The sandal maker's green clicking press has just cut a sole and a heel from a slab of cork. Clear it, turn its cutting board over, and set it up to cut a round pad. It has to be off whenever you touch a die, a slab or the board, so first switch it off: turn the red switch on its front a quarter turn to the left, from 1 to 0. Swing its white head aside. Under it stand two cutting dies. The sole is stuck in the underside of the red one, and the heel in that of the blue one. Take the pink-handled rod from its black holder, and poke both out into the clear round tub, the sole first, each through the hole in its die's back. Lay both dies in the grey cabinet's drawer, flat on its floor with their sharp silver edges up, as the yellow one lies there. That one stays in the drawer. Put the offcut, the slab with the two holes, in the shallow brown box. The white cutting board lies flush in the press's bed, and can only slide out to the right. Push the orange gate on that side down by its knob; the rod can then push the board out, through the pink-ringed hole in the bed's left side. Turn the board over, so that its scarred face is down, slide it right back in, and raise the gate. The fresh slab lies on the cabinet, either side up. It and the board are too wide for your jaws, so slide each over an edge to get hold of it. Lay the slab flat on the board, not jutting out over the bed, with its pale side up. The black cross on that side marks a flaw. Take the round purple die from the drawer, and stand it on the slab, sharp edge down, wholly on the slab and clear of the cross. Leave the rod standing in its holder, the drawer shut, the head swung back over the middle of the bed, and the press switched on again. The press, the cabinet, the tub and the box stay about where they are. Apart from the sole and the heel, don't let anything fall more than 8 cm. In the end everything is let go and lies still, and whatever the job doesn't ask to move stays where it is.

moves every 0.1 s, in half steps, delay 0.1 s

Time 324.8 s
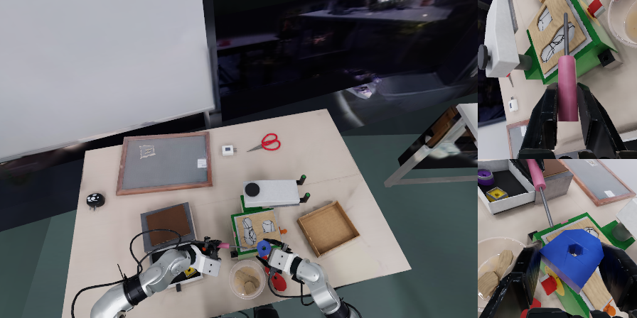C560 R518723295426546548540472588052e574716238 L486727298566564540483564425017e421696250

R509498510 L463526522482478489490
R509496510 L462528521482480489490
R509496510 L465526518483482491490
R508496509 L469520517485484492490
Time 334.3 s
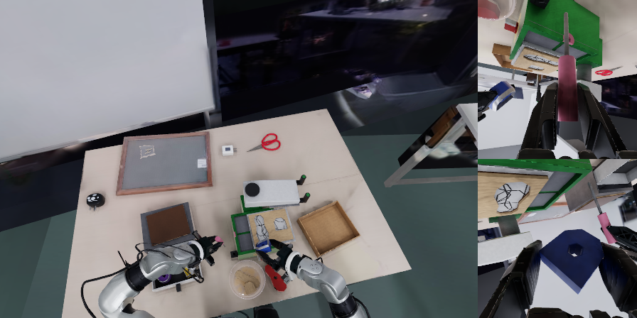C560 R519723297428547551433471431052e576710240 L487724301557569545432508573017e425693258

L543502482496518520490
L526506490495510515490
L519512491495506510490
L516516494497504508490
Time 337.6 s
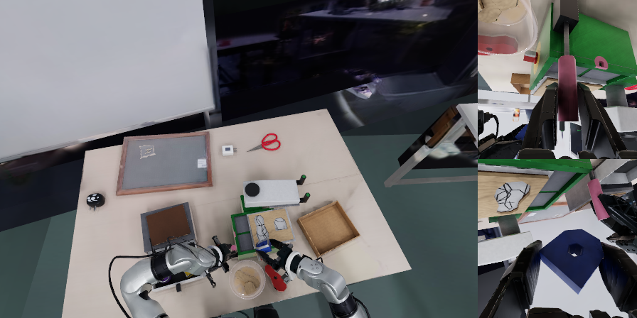C560 R519723297428547551433471431052e576710240 L498736297552578536443500582017e434698267

L501514499
L501514499
L503512500
L503512500
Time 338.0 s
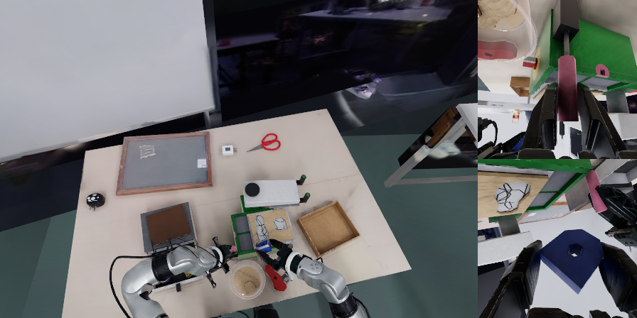C560 R519723297428547551433471431052e576710240 L498739297552578536443500582017e434700267

L503514500
L500514500
L500508500
hold
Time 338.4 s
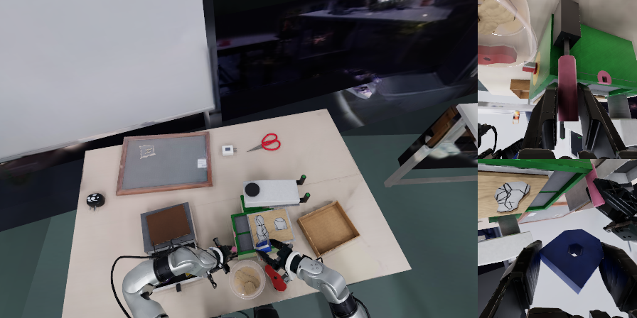C560 R519723297428547551433471431052e576710240 L498741297552578536443500582017e435701267

hold
hold
hold
L501500499500500500522
L501500499500500500522
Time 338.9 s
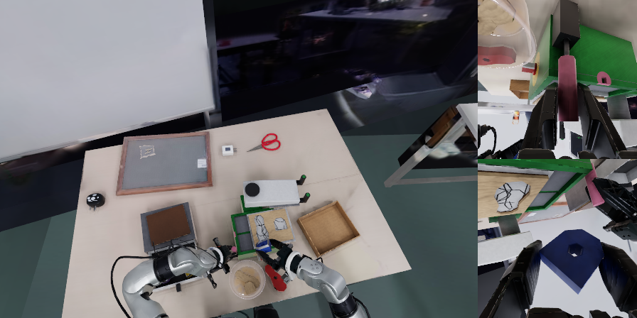C560 R519723297428547551433471431052e576710240 L498741297552578536443500582019e435702267

L500500500500500500517
hold
hold
hold
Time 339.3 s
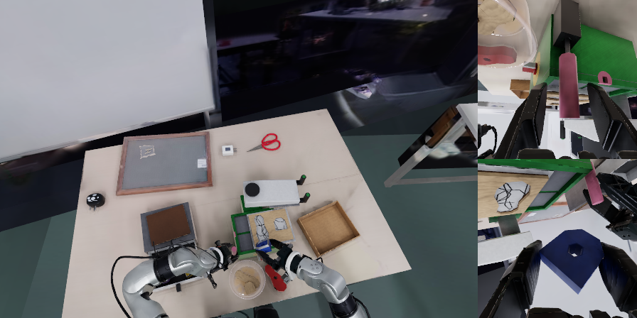C560 R519723297428547551433471431052e576710240 L498741297552577536444500583037e434701267

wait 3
L485478489
L471456480
L466438471490494492530
L472434469482490486530
L479442473474484480518
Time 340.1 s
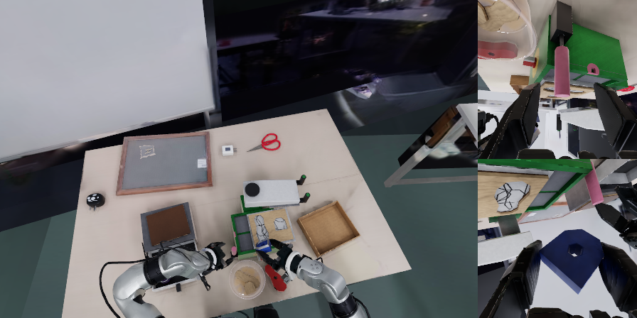C560 R519723297428547551433471431052e576710240 L493734294552578536441502580057e430696264

L487450480470482476500
L492460485467478476500
L493460493467478476500
R485498492504486499490 L495462494467478476500
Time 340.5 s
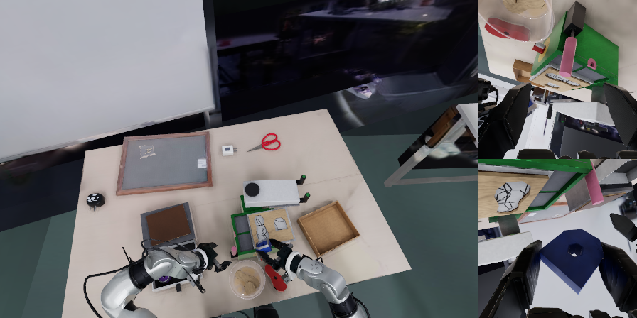C560 R519723297428547551433471431052e576710241 L489726291557577530433522571068e426691259

R468496486509474498490 L492466494467476476500
R454496479512464495490 L490468492466476477500
R447496475513460494490 L492466494467476476500
R446498473515456492490 L492464494467476476500
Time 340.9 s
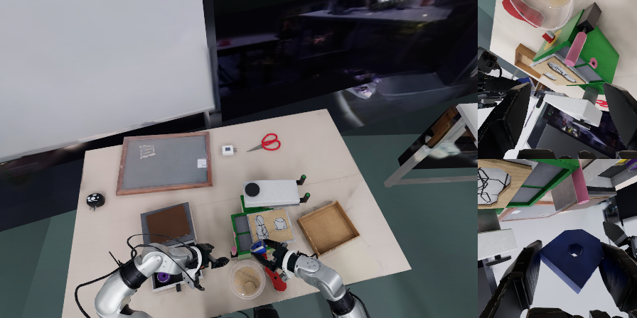C560 R513721295421545542444477420052e575710244 L488721290562574524428542556068e424689256

R446500473515456492490 L492466494467476476500
R446500473515456492490 L493464493464478476500
R446500473515458492490e490472536 L493466490463480477500
R452500476513460494490e491468535 L497468484463486480500
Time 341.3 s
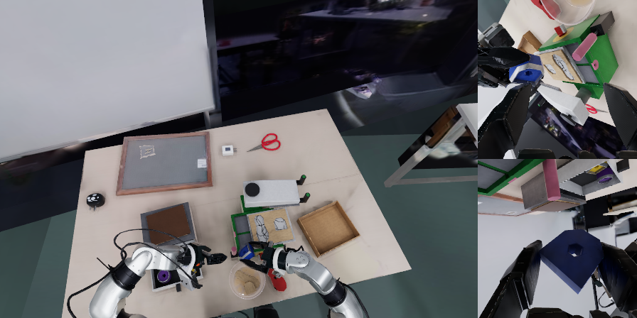C560 R503719290414544524467487406052e572708250 L486715289568570520428560536068e423687253

R460504480509466495490 L500474482465492483500
R465506483506472495490 L502478482471496486500
R481506491504484496490 L502486490481496491500
R485504492503488497490 L502488490483498491500
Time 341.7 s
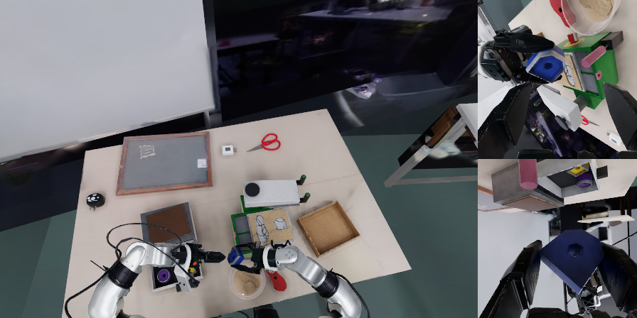C560 R496719287412546510486495401052e570704256 L486712286573567511432570521068e423685253

R486502494503488497490 L502488493485498492500
R483498493506486497490e495474515 L502488490485500492500
R485500495504488499490 L503488492486500494500
R486502494503488497490 L503488492486500494500
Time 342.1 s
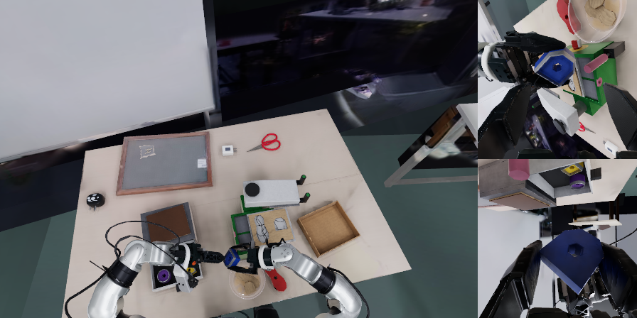C560 R493718286412547504494498400052e569701258 L486710285575566506434574515068e423685253

R485502492503488497490 L503488492485500492500
R488500495504490499490 L503490492488500492500
R493502498 L503492494492500494500
L501492499
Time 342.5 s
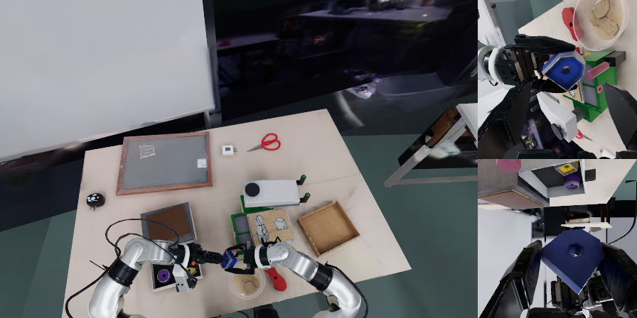C560 R491718284412548499501500400052e568698260 L486710283576565501435576510068e423685253

L501494501
L501494501
L503494500
L503494500
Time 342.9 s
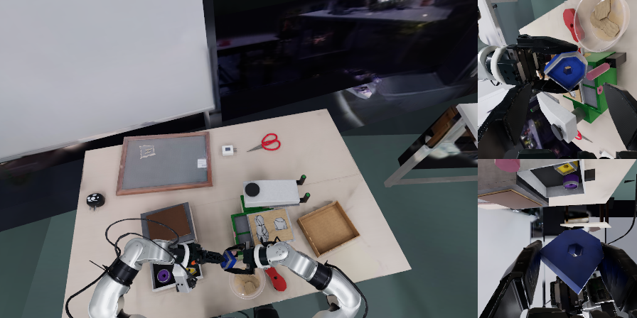C560 R491719284412548499501500400052e568698260 L486709283577564501436576509068e423685253

L501496501
hold
hold
hold
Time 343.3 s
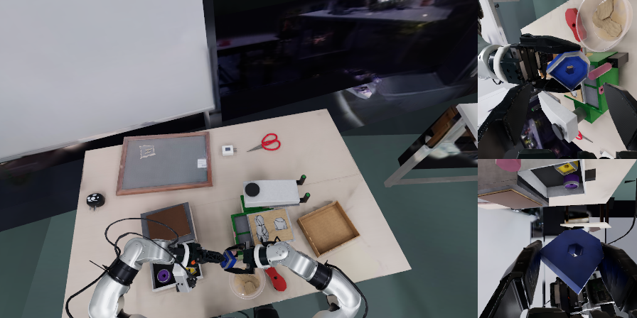C560 R491719285412548499501500400052e568698260 L486709283577564501437577508068e423685253

hold
L514512498501500499500
L526522498503498497500
L525526501
L524520503
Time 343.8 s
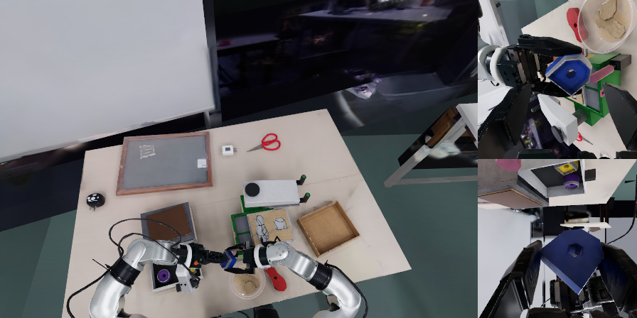C560 R491719285412548499501500400052e568698260 L489711283578563501438578508068e423686254

L521518505
L518516502501500499500
L511512503
L510510502
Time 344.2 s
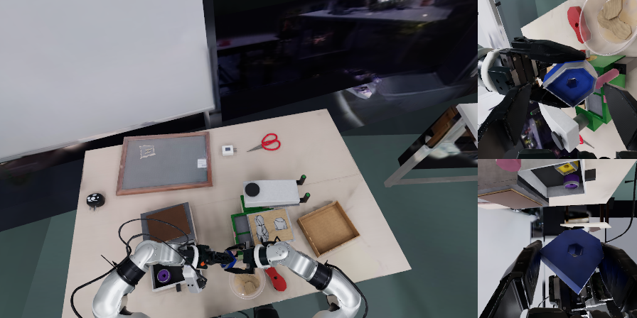C560 R491719285412548499501500400052e568698260 L492714283578562501438578508068e424688255

L510510502
L513510502
L513510502
L510508502
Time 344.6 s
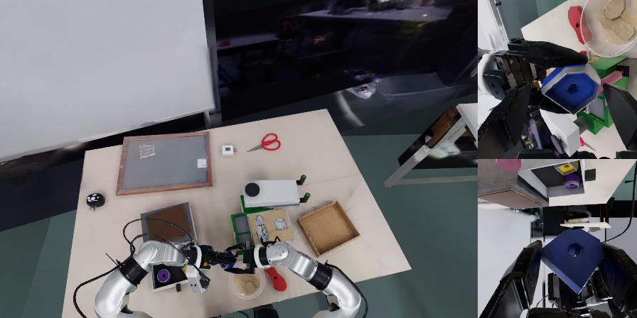C560 R491719285412548499501500400052e568698260 L494715284579562501438578508068e424689256

L504506502
L501504501
hold
hold
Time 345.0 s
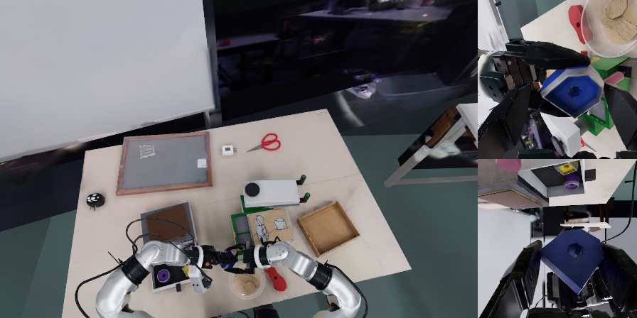C560 R491719285412548499501500400052e568698260 L495716284579562502438578508068e425689257

L500502500503500500468
L500502500503500500468
L500500500501500501481
L500498500500500500485
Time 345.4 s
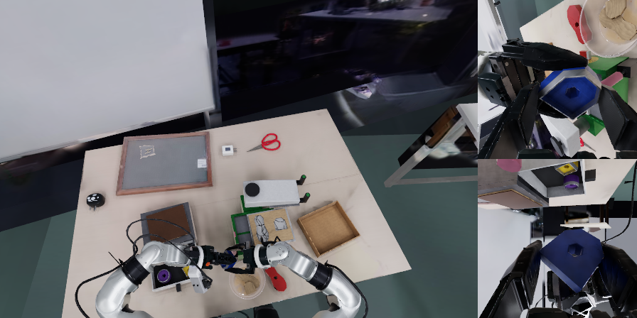C560 R491719285412548499501500400052e568698260 L495717284578562502438578508052e425689257

L500498500500500500485
L500498500500500500485
hold
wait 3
R500500500499500499521
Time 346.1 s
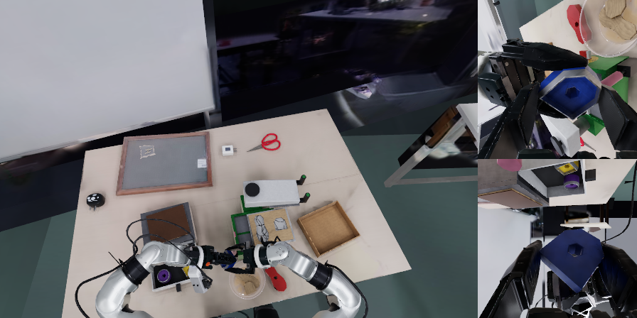C560 R491718285412548499501500400052e568698260 L495716284578562502438578508052e425689257

R500500500499500499521
R501502499500500500515
hold
hold
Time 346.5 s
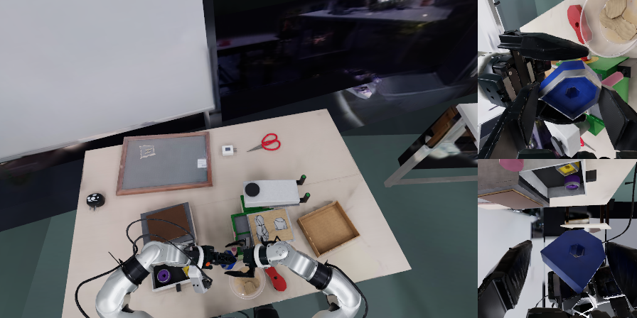C560 R491718285412548499501501400071e568698260 L495716284578562502438578508052e425689257

hold
hold
R527486500 L480488499
R552474501499502499500 L462474499
R561464502 L456468496499500501490
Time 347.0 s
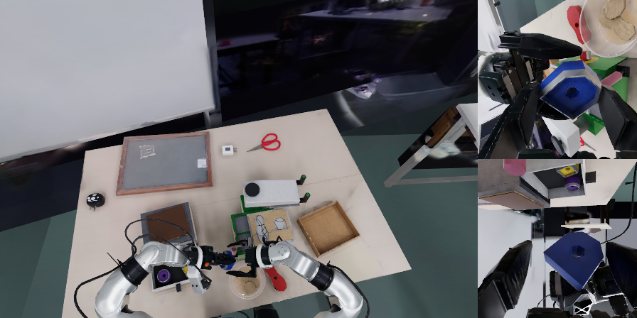C560 R494718285413549500500500400071e570696259 L493715283578562502438578509052e424688256

R553476511497516497500 L449494506496492514490
R548490524496530493500e522458464 L441520510493486528490
R538508533495540488500e514462474 L438546515490480539490
R525520531494542487500 L443556517488478540490
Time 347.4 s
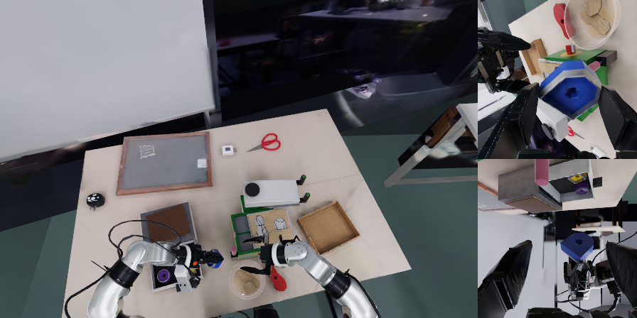C560 R504715289416553511488500401071e574691252 L484715284571570505430571505052e423686253

R517530528491542487500 L445564520489478542490
R521530532491544484500 L444566518491480543490
R520528531491544484460 L440568520492484545490
R517528528489544485460 L438568518492486545490
